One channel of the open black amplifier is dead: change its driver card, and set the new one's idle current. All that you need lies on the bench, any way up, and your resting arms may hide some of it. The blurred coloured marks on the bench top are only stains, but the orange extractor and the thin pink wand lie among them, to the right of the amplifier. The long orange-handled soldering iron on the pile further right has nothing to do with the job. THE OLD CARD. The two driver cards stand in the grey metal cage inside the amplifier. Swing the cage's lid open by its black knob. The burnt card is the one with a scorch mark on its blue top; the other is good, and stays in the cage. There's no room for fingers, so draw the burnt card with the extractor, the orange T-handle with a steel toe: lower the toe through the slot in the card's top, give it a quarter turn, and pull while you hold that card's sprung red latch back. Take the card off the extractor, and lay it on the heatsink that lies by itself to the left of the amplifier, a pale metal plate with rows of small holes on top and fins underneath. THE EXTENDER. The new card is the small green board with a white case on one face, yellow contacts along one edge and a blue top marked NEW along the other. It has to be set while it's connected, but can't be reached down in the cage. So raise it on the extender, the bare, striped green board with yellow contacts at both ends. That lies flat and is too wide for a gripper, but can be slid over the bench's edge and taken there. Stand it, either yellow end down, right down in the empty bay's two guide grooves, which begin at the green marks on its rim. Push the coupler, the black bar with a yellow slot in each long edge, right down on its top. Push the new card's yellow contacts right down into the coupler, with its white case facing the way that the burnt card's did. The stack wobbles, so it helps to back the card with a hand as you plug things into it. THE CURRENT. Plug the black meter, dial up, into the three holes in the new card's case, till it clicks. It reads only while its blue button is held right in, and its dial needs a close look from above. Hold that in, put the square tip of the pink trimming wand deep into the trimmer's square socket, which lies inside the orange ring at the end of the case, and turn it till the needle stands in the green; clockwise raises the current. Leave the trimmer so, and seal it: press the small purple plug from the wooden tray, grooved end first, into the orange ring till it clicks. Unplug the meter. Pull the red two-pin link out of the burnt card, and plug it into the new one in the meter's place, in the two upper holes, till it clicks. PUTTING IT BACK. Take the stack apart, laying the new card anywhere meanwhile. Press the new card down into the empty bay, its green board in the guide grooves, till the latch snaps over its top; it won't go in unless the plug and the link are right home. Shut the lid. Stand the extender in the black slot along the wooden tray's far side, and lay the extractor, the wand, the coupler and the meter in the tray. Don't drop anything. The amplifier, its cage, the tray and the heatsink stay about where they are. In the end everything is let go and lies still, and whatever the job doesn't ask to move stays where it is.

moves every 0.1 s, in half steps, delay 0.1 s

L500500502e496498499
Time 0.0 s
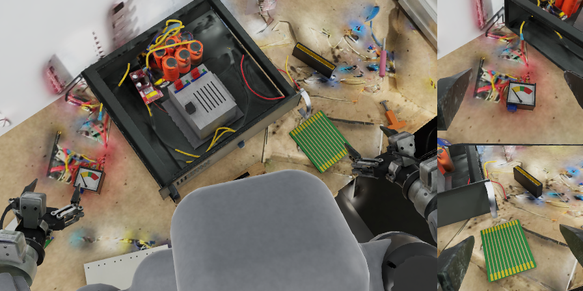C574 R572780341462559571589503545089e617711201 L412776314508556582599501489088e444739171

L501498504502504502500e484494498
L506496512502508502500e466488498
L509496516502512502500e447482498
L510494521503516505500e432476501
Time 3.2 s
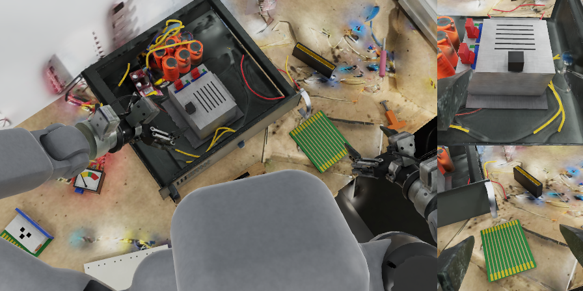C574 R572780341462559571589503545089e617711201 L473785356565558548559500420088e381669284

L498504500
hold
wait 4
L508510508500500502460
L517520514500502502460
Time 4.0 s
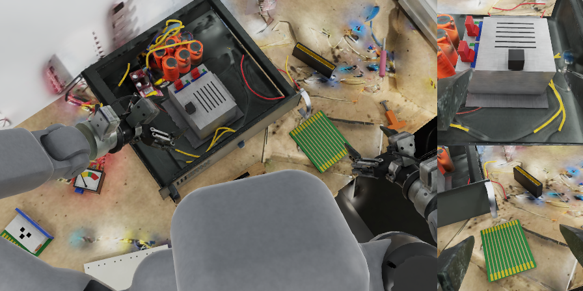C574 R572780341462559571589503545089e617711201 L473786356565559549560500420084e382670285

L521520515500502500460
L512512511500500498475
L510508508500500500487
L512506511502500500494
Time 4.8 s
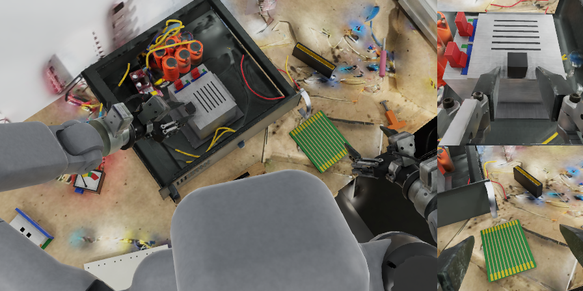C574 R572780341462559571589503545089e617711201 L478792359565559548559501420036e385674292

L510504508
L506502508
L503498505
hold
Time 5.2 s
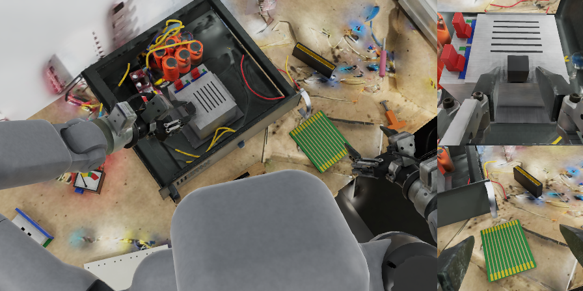C574 R572780341462559571589503545089e617711201 L479793360565559548559501419036e386675294

hold
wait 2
L502498500500500500477
L502498500500500500477
L500500500500500500483
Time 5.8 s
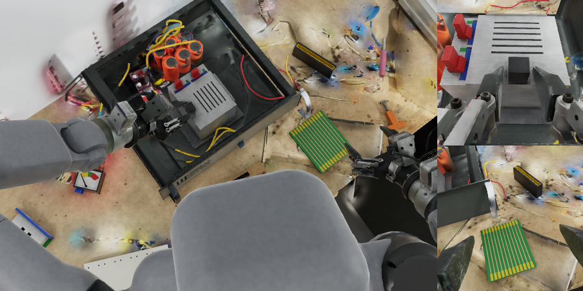C574 R572780341462559571589503545089e617711201 L479793360565559548559501420025e386675294

L500500500500502500493
L500500500500502500493
L500500500500500500493
hold
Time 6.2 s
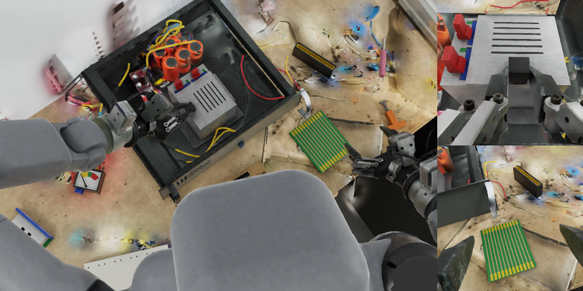C574 R572780341462559571589503545089e617711201 L479793360565559548559501419020e386675294

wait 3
L502492500497500503490
L503484503495500505490
L505476503494502507490
L507470504494502509490
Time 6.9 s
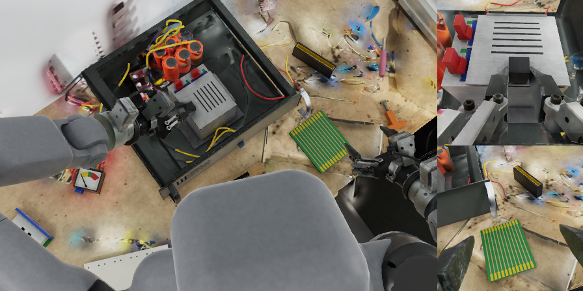C574 R572780341462559571589503545089e617711201 L479792360563562546559500419020e387672294

L513464507494500509490
L516462510494500509490
L520460513493502511490
L523456515493502511490
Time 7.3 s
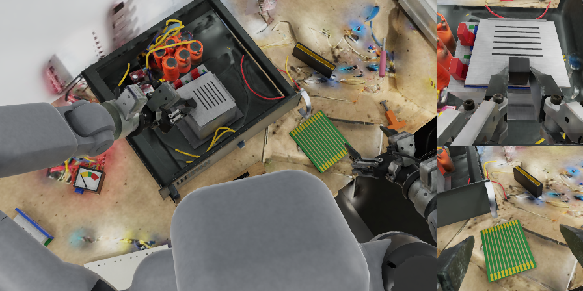C574 R572780341462559571589503545089e617711201 L480787361557570542560500420020e390665295

L528452521493502511490
L532452522493502511490
L536454524495504511490
L537458527493504511490
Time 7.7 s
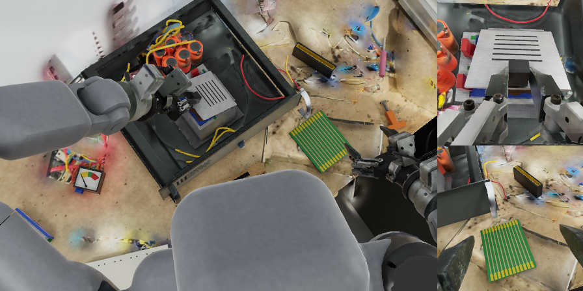C574 R572780341462559571589503545089e617711201 L483781363550578537560500420020e396656298

L539462529493502511490
L541464530493502511490
L539470529493502511490
L539472529493502511490
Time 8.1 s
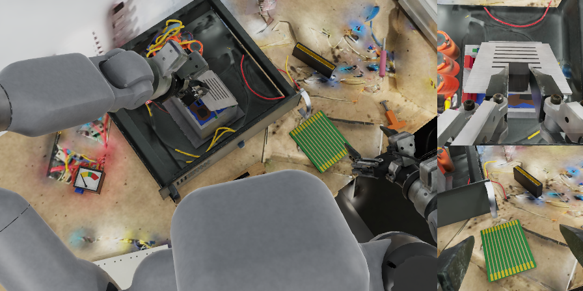C574 R572780341462559571589503545089e617711201 L488776367542585531560500420020e405650302

L537478527493502511490
L535482526496502507490
L526486520497502503490
L519492515497500503490
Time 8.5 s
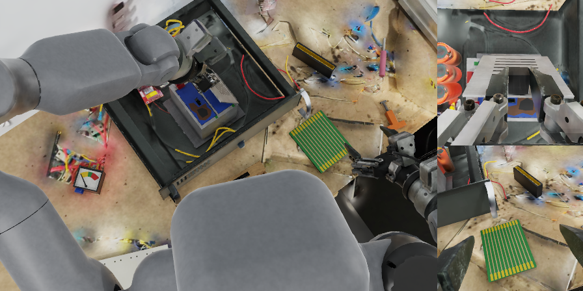C574 R572780341462559571589503545089e617711201 L493773371535590526559500419020e415647307

L520492513497500503490
L520494513499502504490
L516494512
L514496509498500502490
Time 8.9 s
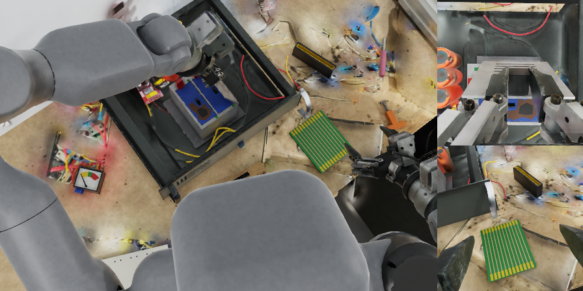C574 R572780341462559571589503545089e617711201 L496773373532591524559500419020e419646309

L514496509497500503490
L516496512497500503490
L512496509
L509498506
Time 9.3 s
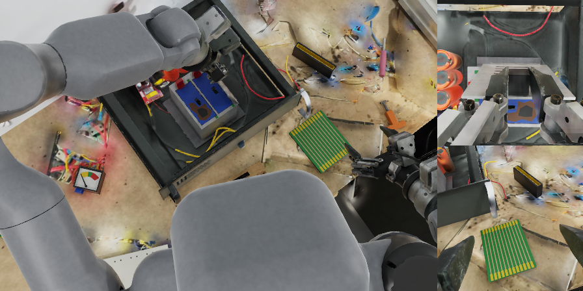C574 R572780341462559571589503545089e617711201 L498773374530593522559500419020e423646311

L507498504
L505498503
L505498503
L505498503
L505498503
L505498503
L505498503
R505506503505490489474 L505498503500500500514
R513510505511480478474 L505498503500500500510
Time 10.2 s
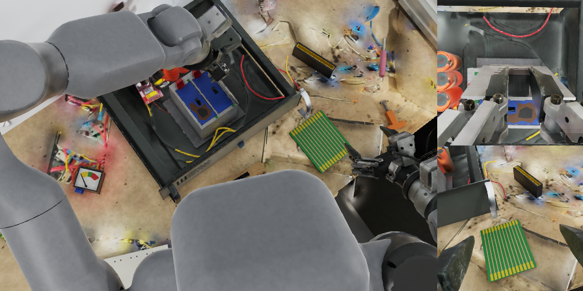C574 R572780342462559571589501546086e618711201 L498773375530593522559500419021e423646311

R517516506512476472480 L497476495500500500508
R518518504510476472493 L486458489
R516516503510474474500 L473458482507500489500
R518516504512474474500 L465474472512502482500
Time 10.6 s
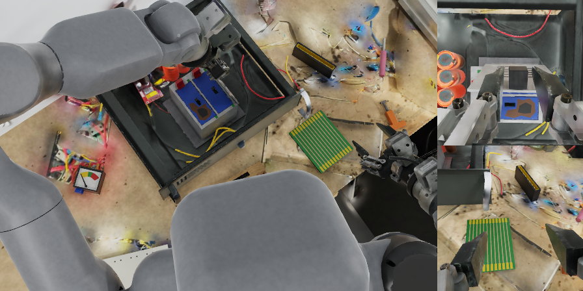C574 R575782343462560570578480559064e623707205 L497767374531592524559500419029e420644308

R519518506512476472500 L459506462513500480500
R518518504510476472500 L467524464513500478500
R515516505512476474500 L485546476507500489500
R517516506512476474500 L504558491e507528524
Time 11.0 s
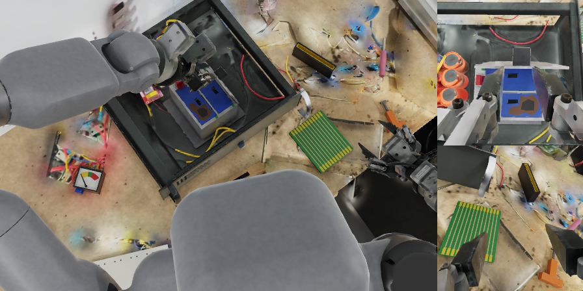C574 R578785345461561569560460569063e628704210 L490767370543584533559501420029e406646300

R519518506512476472500 L529538508
R517518506512476472500 L530522523
R517516506512476474500 L536508531
R515516505510476474500 L540504532
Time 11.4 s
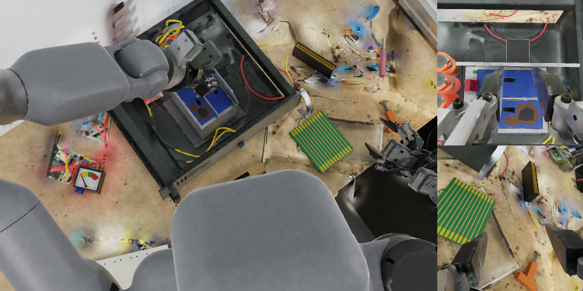C574 R581787346461562568538443573063e631701215 L495774372543584532559501419029e410650306

R517518506510476472500 L540504533
R517514508512476472500 L540504533
R517516506512476474500 L538504531e513532523
R517516506512476474500 L538504531e509538523
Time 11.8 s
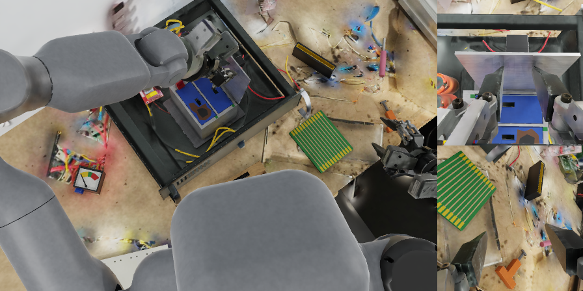C574 R585790348462564567512432572063e634699219 L503775378543584532559501419029e416653311

R517516506512476474500 L526502520
R516516503512476474500 L510500510
R516516503510478475500 L471504492500500498500
R514516503509480479500 L446508478501500496500e441512470
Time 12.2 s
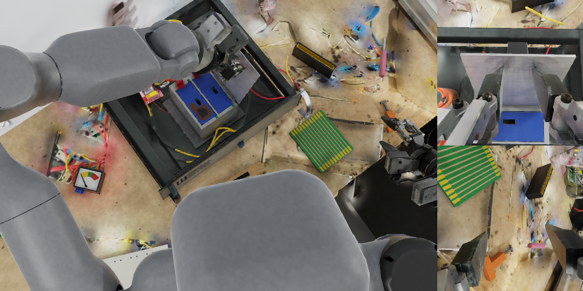C574 R588793349463565566486425565063e637697223 L507776381544584533559501419029e415657313

R510512502508484483500 L436512473e438512466
R510512500506484483500 L443512469501500496500
R510512502508482481500 L442512467
R511510505508484483500 L440514468500500498500
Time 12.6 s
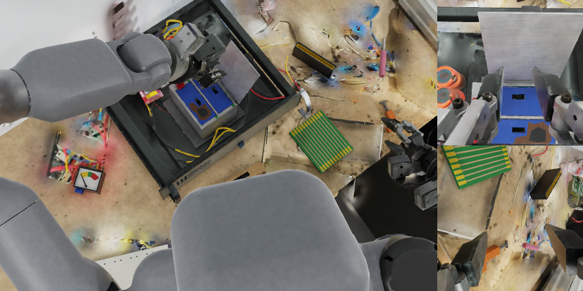C574 R590795350464566566468425557063e638696226 L495777377546582535559501419029e405659307

R510512502508484483500 L443510471501502496500
R510512502509482479500 L437510470
R510512502506486483500 L441510472500500498500
R510512502508486483500 L443508471503500497500
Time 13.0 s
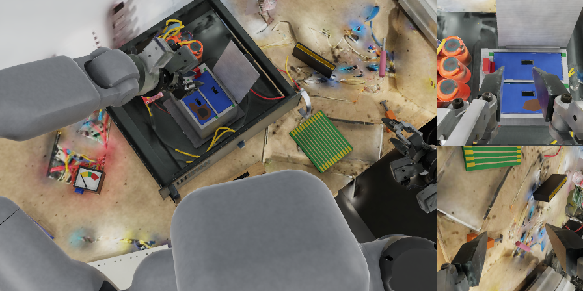C574 R592797351465566566451427548063e640695228 L483779372548580535559501419029e396660299

R512514503509482479500 L438510468
R512514501506484483500 L441512470501498496500
R513512505508482481500 L471506483
R515514505512478476500 L492504492
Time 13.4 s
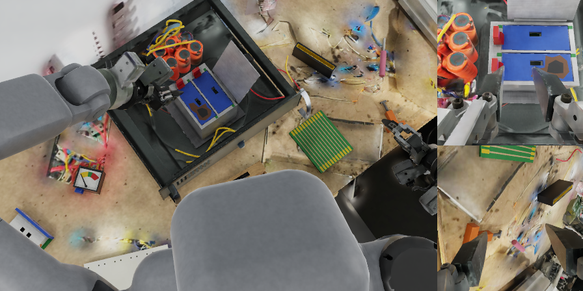C574 R594799352466567566437432537063e641694231 L472780367549579537559501420029e389660291

R515516505512476474500
R516518503512476474500
R518518504512476472500
R516518503510476472500
